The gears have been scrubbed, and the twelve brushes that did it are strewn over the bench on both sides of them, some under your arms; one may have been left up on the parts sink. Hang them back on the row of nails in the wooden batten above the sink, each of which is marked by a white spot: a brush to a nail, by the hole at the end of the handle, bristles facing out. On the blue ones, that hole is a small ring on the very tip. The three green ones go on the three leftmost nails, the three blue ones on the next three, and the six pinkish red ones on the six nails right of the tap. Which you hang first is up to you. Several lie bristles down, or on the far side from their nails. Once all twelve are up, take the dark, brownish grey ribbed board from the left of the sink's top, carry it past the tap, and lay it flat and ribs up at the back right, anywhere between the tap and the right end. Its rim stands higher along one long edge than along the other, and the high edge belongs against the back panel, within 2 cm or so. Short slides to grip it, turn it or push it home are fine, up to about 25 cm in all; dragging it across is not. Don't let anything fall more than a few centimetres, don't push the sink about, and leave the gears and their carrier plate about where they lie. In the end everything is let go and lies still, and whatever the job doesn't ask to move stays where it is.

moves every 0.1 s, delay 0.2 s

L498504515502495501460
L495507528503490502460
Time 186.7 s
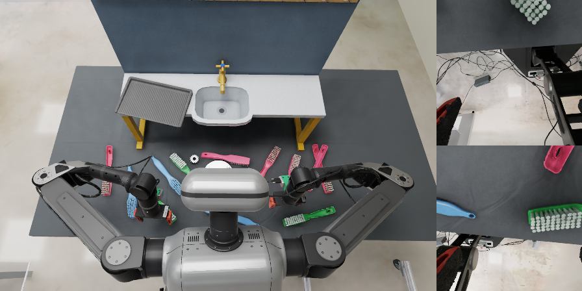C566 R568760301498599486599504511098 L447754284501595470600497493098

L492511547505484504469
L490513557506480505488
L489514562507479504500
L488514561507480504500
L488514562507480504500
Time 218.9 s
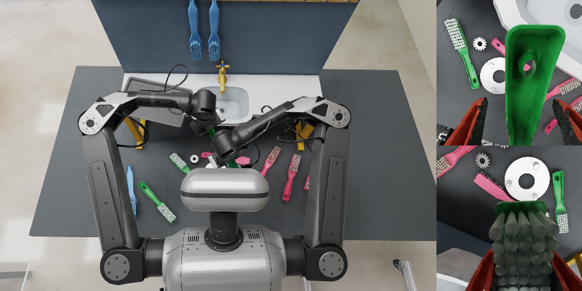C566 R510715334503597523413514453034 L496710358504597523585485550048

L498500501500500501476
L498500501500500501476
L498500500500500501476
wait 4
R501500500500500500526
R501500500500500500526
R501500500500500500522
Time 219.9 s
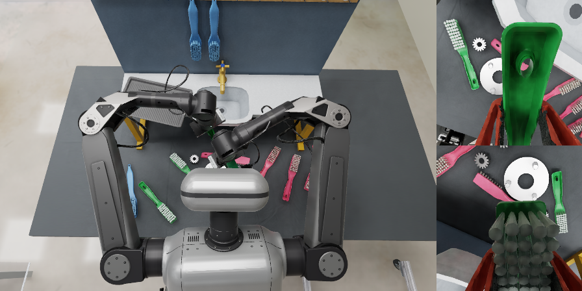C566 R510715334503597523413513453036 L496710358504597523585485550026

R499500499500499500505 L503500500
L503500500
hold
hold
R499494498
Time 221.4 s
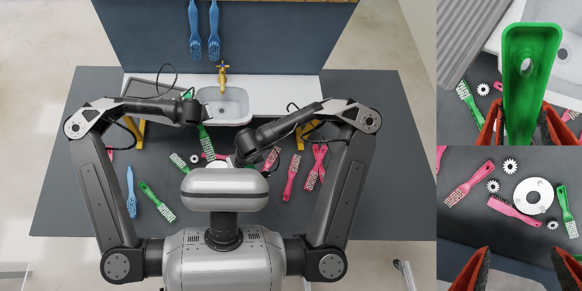C566 R526713327501599514406506467051 L483707370502587550594482528026

R552552500494517503500 L473439528523503504490
R552553499494518502500 L476437526523503505490
R553553498494518502500 L477437526523502505490
R552553495494518502500 L476438526523502506490
R554553493494519501500 L475440526524502507490
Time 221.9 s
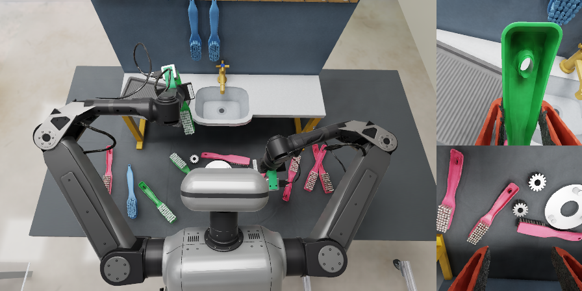C566 R549735329498600508400499493051 L470681385500561579598483512026

R554554493495520501500 L473440527525502507490
R554554492495520500500 L472441527525502507490
R549551492496518500500 L473444525523501506490
R544547493496515499500 L474448524521501506490
R534539494497511498500 L479457523517500504490
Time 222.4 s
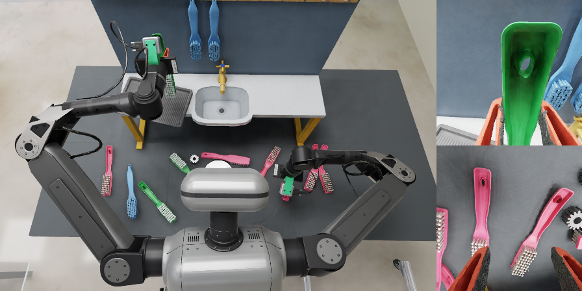C566 R571758329497600504402496521051 L459653398500523597600494501026

R526532495497509497500 L481464523513499502490
R513519495498504498500 L490483523507499502490
R506509496 L496498523
R502503498 L501506520
L505505516
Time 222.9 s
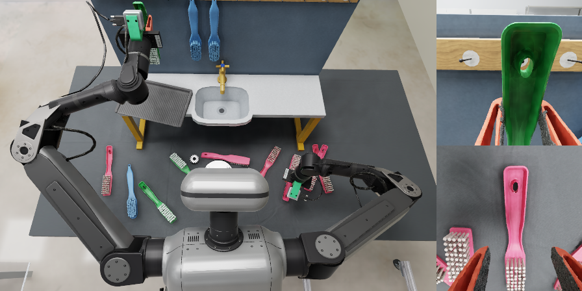C566 R583772328500600501406500535051 L450635409499500600600499501026

L504501511
L503500508
L503500506
L503500505
L503500505
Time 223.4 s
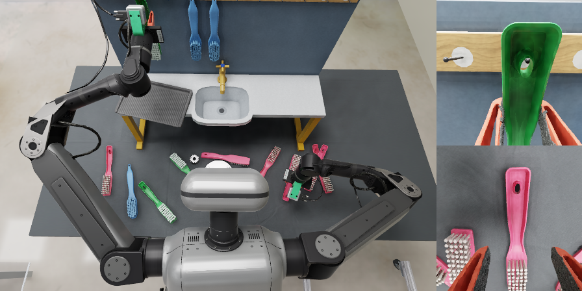C566 R584772328500600501406500535051 L450638415499501600600499501025

L503499504
L502498502
L502498501
L502498501
L502498500
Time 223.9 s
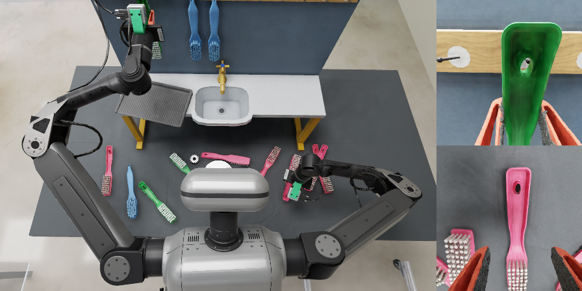C566 R584772328500600501406500535051 L450638417499501600600499501025

L503498500
L502499500
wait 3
R500510502 L501502500
R501520503 L502504500
R501529501499499500500 L503505502
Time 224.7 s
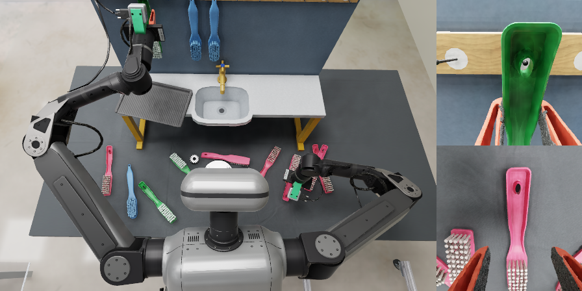C566 R584773328500600501406500535051 L451638417500500600600500500025

R498534499 L501505503
R497534497 L502503503
R496532496 L500502504
R495525496 L500501504
R496519496 L501501504
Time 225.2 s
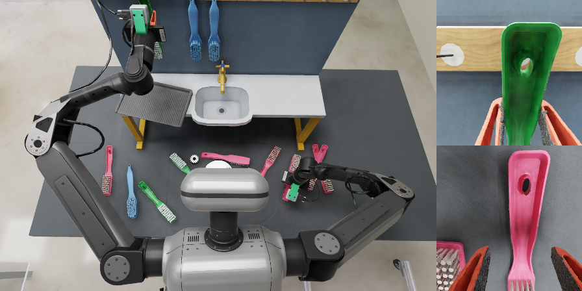C566 R585786330500600502406500535051 L451639418499500600600500501025

R496512497 L501500504
R496508498 L501500504
R496504499499499501460 L500501503
R496502500499499501460 L500501504
R497501500500500501463 L501501503
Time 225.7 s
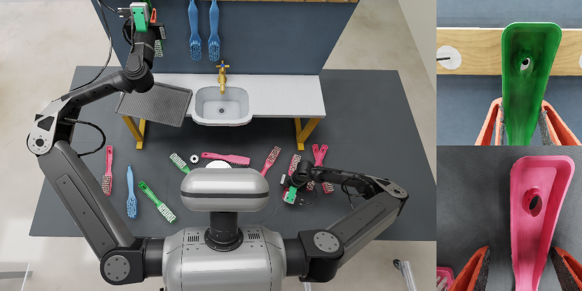C566 R585793329500600501406500535044 L451639420499500600600500501025

R497501500500500500475
R497501499499500500475
R497501499499500501475
R498501500
R498501500
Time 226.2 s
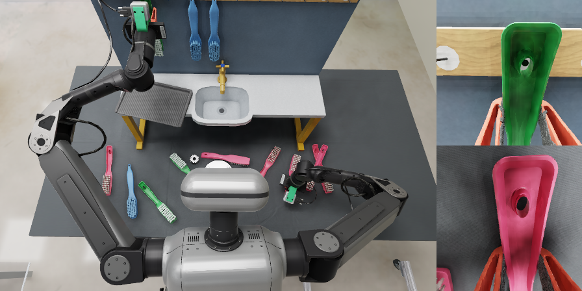C566 R585793329500600501406500534026 L451639421500500600600500500025

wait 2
R498500500
R498493500 L500500502
R498485500 L499500505
R495471505502502502490 L499502508
R492460513505505503490 L500504509
R488450521508512507490 L501504507
R484445526509517510490 L501504505
R481442528510521513490 L500502502500500500521
